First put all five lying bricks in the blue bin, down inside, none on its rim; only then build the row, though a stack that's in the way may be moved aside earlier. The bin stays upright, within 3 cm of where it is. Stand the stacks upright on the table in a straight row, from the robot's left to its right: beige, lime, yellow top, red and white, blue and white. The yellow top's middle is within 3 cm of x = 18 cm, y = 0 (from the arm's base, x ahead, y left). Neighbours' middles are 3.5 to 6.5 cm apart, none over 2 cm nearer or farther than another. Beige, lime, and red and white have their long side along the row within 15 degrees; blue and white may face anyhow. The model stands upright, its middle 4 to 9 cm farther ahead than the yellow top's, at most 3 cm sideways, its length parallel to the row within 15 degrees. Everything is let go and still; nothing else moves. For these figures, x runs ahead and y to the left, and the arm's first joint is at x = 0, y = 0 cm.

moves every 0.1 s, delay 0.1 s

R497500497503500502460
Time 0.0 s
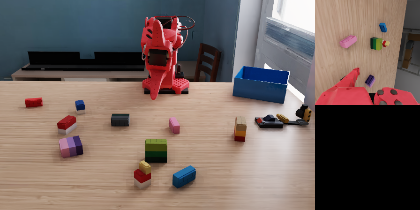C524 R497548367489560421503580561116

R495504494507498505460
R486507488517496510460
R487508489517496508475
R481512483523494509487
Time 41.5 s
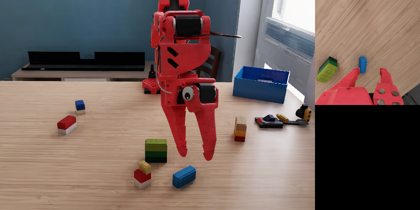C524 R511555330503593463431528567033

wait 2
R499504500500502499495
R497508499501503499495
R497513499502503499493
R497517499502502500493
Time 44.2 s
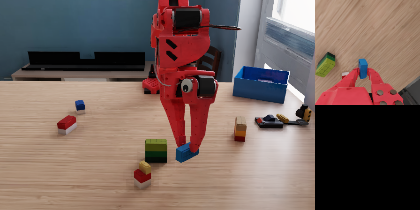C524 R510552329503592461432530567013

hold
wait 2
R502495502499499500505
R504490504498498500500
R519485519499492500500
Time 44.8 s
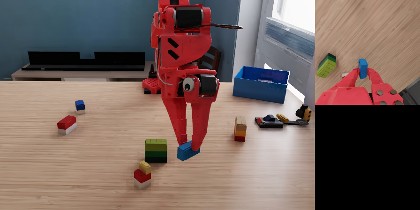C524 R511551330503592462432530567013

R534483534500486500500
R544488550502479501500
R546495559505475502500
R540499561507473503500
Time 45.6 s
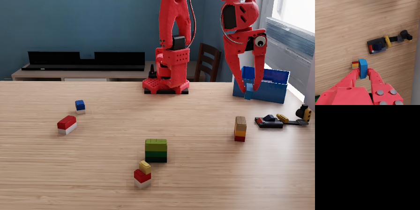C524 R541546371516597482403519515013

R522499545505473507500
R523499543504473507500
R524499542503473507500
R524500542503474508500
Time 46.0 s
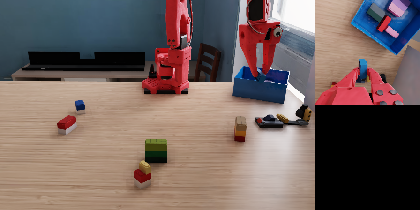C524 R551546390511599495403510477013

R525501541502475508500
R519507529501483506500
R512513517500490503500
R504519507500496502500
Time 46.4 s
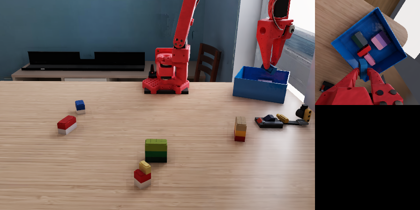C524 R560547404502600500414502450013

R501523502
R497519500
R498512500
R500506500
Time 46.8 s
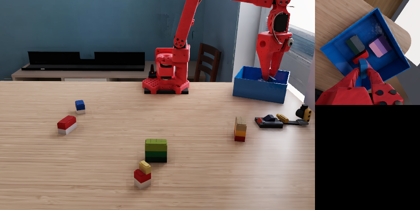C524 R561554406503600500415502448013

R499503500
R499502500
hold
hold
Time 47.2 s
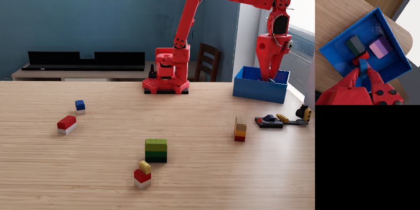C524 R561554406502600500415502448013

hold
hold
hold
R500500500500500501533
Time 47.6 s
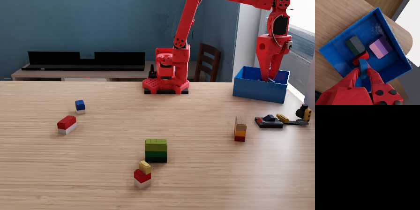C524 R561555406502600500415502448013

R500499499500500501533
R501493499500500500523
R502487500500500499506
R499479496500501499500
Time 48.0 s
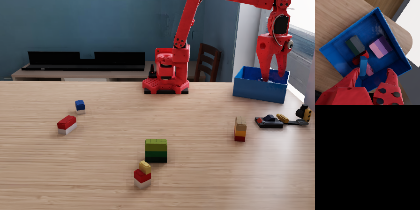C524 R561554406501600500415501448044

R498473493500503499500
R490482478500510498500
R481492464500516498500
R474497454500522499500
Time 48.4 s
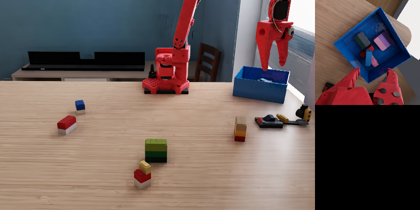C524 R557547401500600500411500455044

R474497451499523498500
R472498450500524499500
R472498451500524499500
R471498448500524499500
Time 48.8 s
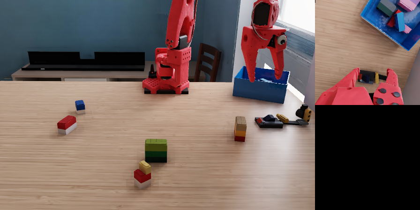C524 R546547381500600500401500488044

R469499446500524500500
R472502457501519500500
R478504468500514500500
R488509483500507500500
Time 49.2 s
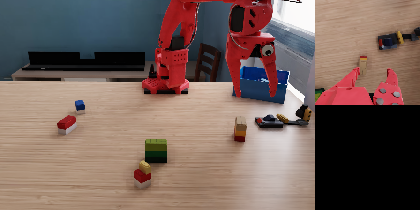C524 R536547361501600499402502517044

R494514493
R498509498
R497503500
R497501499
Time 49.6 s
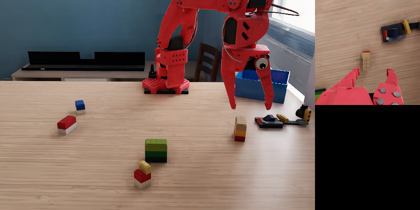C524 R534551359501600499402501521044

R498499499
R498498498
R498498498
R499499499
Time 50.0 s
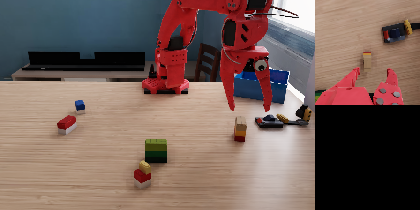C524 R533551359501600500402501521044

hold
hold
R499507500500500500495
R500513500499500500495
R499521501501501500491
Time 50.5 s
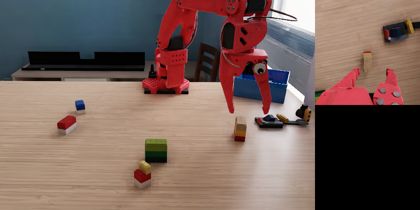C524 R533553358501600500402501521042

R499525501501501500491
R499519502501500501491
R498513502502500501491
R502506501501499500491
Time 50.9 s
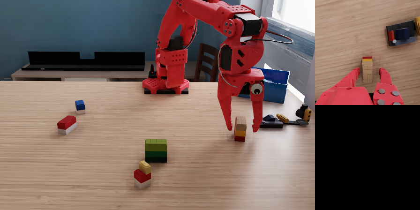C524 R533560358501600499402502521030

R506502501501498500491
R505501500500498500491
R502501501500499500491
R502497500500500500491
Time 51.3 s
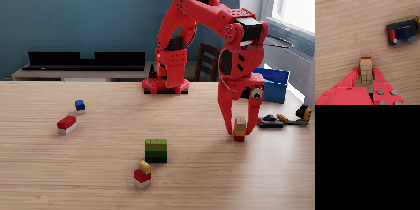C524 R533561358501600499402501521018

R502492501500499500492
R502485500500500500495
R501480501500500500495
R502481500499499499505
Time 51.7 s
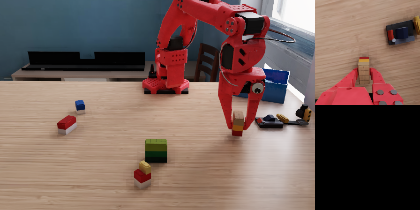C524 R533558358500600501402500521016

R502483499
R502490500
R502497500
R501498501
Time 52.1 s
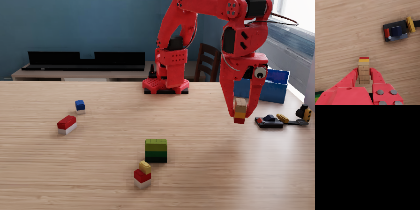C524 R533554358501600500402501521016

R501498501
R501498501
R501498501
hold
hold
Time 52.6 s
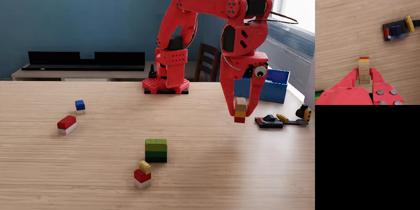C524 R533553358501600499402501521016

hold
R500501501500504500500
R499502502501507500500
R499503504500518500500
R498503506500529500500
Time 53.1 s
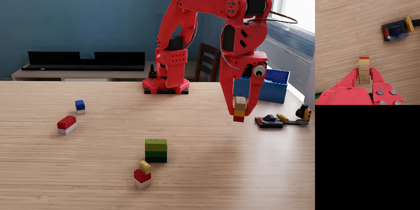C524 R533553359501600500404501529016

R497503506499533500500
R497503507500535500500
R496503507500535500500
R497504506499535499500
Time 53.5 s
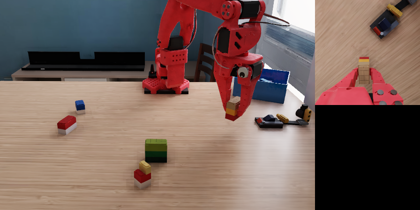C524 R532554362500600501431500572016

R496504507499536499500
R496504507499535500500
R497504506499532500500
R498506505499529500500
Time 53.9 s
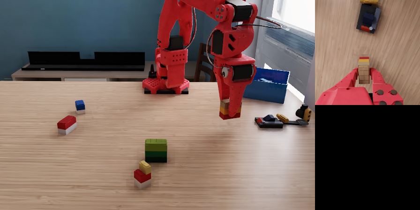C524 R530556365500600500478500598016

R498512504500518500500
R499517502501508500500
R500514501500503500500
R499511502
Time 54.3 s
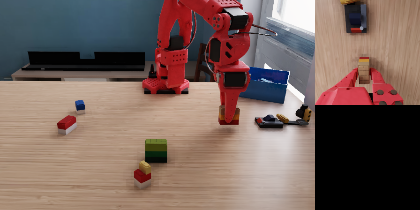C524 R529560365502600498500502600016

R499507501
R500504501
R500503501
R500503501
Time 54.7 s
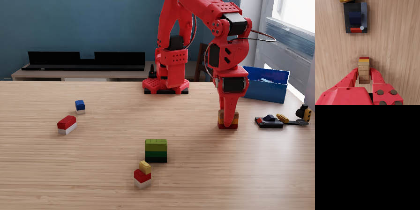C524 R529561366502600498501502600016

R500503500
R500503500
hold
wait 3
R500500500500500500529
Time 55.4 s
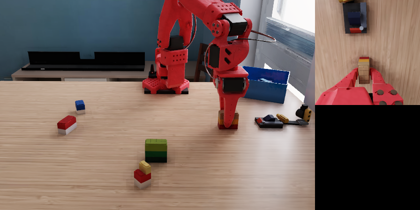C524 R529561366502600498501502600016

R500499500500500500529
R500498501500500500521
R500498502499500500505
R500493502
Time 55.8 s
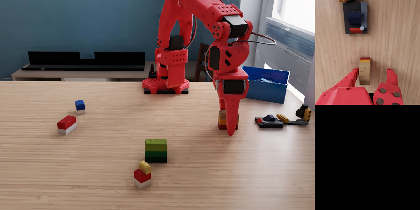C524 R529562366501600499501501600044

R501486500
R500475497498501499500
R498467495497502498500
R492476484493512496500
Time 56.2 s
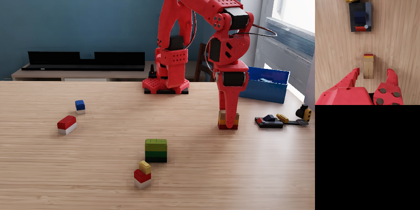C524 R529558367500600501501499600044

R485487474490520495500
R474492466488528494500
R469493459486532493500
R462494457487533494500
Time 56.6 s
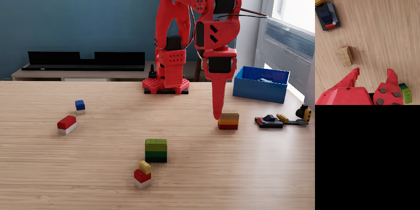C524 R522552356505599486531511594044

R457495456487533495500
R451494456486533495500
R447495457486533496500
R456496469489525497500
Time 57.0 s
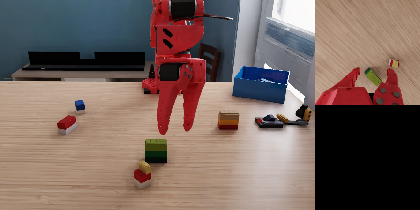C524 R505551338501594466572523565044

R466498481494516498500
R481496491497508499500
R492497499499503500500
R497496500
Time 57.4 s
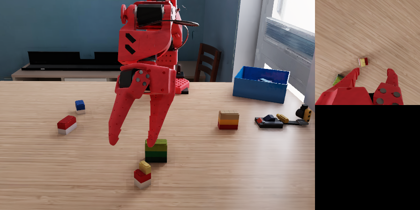C524 R494551330496590458584526548044

R496497501
R497497501
R497496500
R497497500
R498498501
R499498500
hold
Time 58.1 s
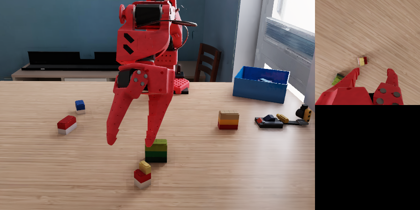C524 R493551330496591458584526547044

hold
hold
R503507498500497501495
R506515496501494502495
R507520494500495501491
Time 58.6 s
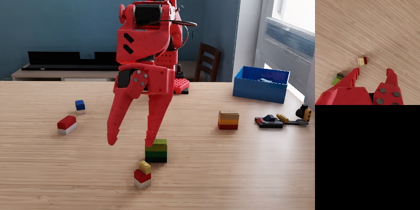C524 R493551330496590457584526547042

R507525493501496501491
R506520496501497500491
R506514497501497500491
R501507497501499500491
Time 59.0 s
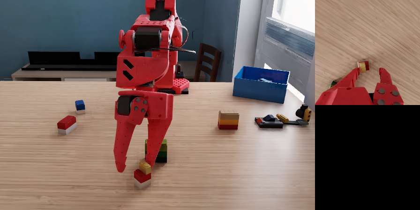C524 R493559328496591458583526548031

R497506498502500500491
R499503499501500500491
R501503500501499500491
R501499502501499500491
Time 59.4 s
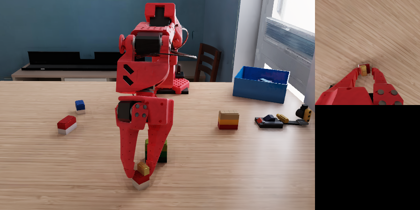C524 R493559326496590458583527548019

R501495503501499500492
R500488505501499500495
R498480505500500500495
R497480503499500500505
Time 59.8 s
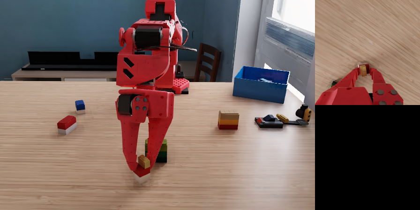C524 R493557328496591460583525549017

R497484502499500501500
R498489500
R500495499
hold
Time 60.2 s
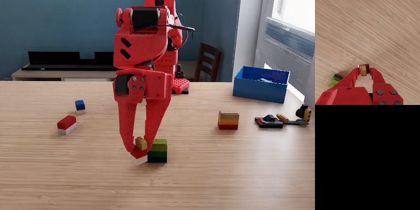C524 R492552329495591459584526548017

hold
hold
hold
R500497501
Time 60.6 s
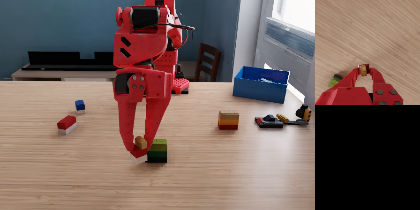C524 R492552329495591459584526548017

R499495503499500500500
R506494516498499500500
R513494527498498500500
R519495544498496500500
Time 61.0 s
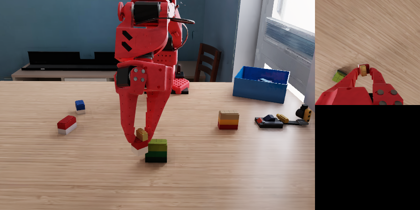C524 R493550333495591459584526548017

R521499555499495499500
R523502561498493499500
R521505565498493499500
R516515553499494499500
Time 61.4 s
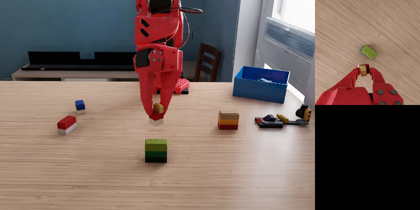C524 R499549353498591458581527553017

R511523539498496499500
R506523519
R503521506500499500500
R502516503
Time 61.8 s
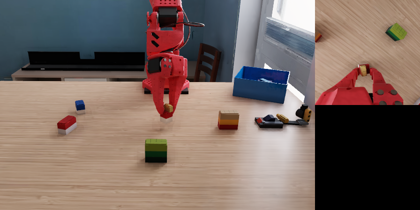C524 R502557365500589454578528555017

R502512503503499500500
R502506502
R502505503
R502505503
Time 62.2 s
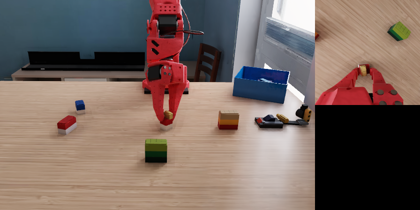C524 R502559365500589454578529555017

R502505503
R502504503
R502504504
R502504503
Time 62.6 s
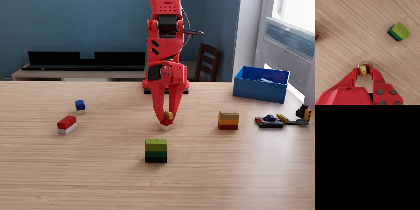C524 R502559365500588453578529555017

R502504503
R501503503
R501503503
R501502502
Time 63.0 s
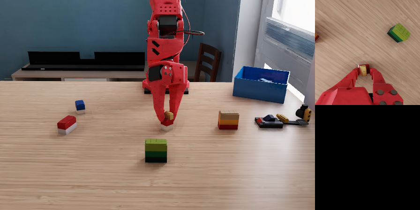C524 R503559365500588453578530555017

R500501501
hold
hold
hold
R500500501500500500528
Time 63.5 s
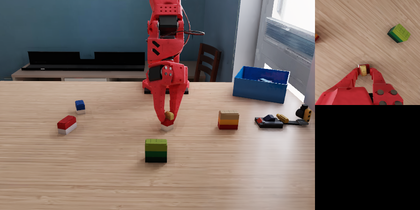C524 R503559364500588452578530555017

R501499500499500500528
R501497499498500500520
R501494496496500500505
R498488496496501500500
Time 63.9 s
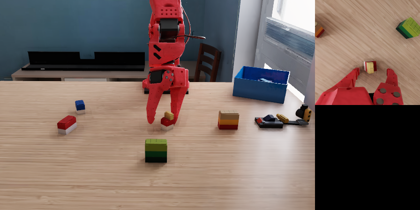C524 R503562367501591458577526558044

R495482497495503500500
R492471497493504500500
R489464500494505501500
R474472497499509503500
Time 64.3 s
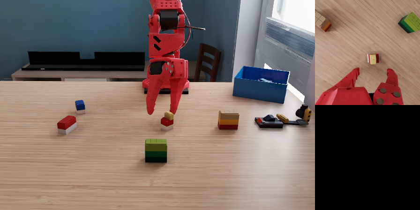C524 R503557371500593463578523558044

R462485497505511505500
R452492501510513504500
R446494505513514501500
R443495512513514499500
